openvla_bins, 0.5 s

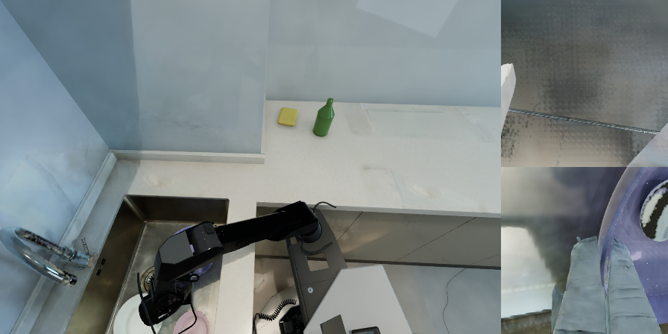R -215 401 837, -4 22 97, -12 -97 22, 5. L 99 673 269, -93 31 21, -12 -78 61, 101. Camera 964, 0 -60 -80

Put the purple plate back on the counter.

130 111 102 126 130 129 0 128 128 128 128 128 128 255
